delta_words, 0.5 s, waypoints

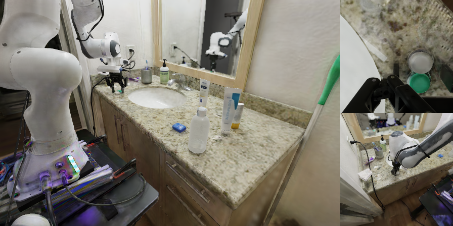R -331 372 1031, 0 100 -3, -98 1 19, 63. Camera 386, 0 45 89, 100 -1 0

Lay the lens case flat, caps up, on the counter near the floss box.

R right 1 down 5 away 4 tipaway 2 close 4
